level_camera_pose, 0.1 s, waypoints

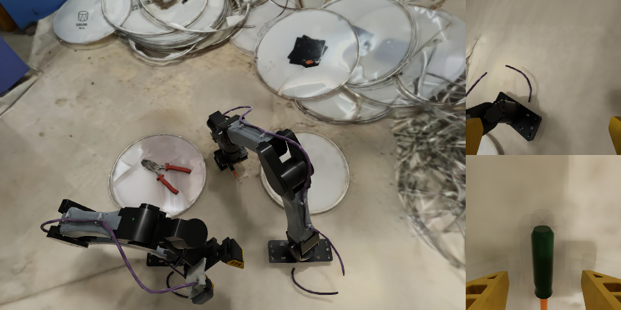R 4 943 452, -1 100 0, 88 0 48, 50. L -10 739 58, 69 57 -44, -72 54 -43, 93. Camera 966, 1 89 46, 100 -1 0
R501736363499600500588500548050 L498685264569557456428554457093

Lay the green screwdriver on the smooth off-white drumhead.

R501739363500600499588500548050 L498685265569557456428554457093
